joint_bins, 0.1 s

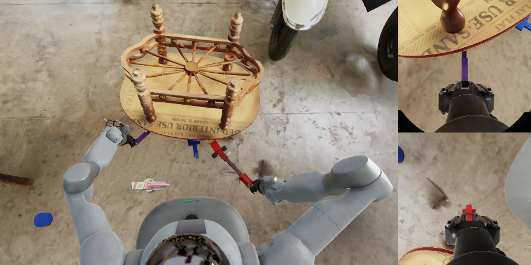R joints 43 39 -143 114 -84 -1 -19, 275 -310 155, 18 13 -97, -57 83 0, 20. L joints 8 -55 66 -35 -48 21 34, 548 342 31, 18 -18 -97, -71 -71 0, 20. Camera 149 -5 1426, 31 -3 -95, -1 -100 2

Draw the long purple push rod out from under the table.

128 128 128 128 128 128 128 20 128 127 128 129 128 128 128 18
